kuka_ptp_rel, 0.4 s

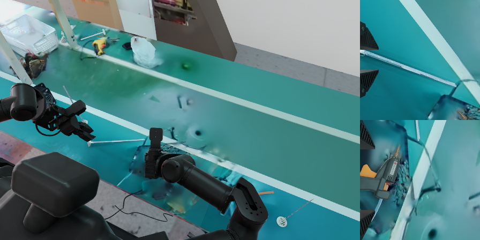R joints -71 -48 87 -126 -117 24 -65, 430 -46 111, 51 22 -83, 39 -92 0, 90. L joints 38 90 40 -130 88 67 6, 382 314 125, 35 -14 -92, -62 -77 -12, 31. Camera 10 -326 1036, 55 25 -80, 42 -91 0

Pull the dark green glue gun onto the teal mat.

END
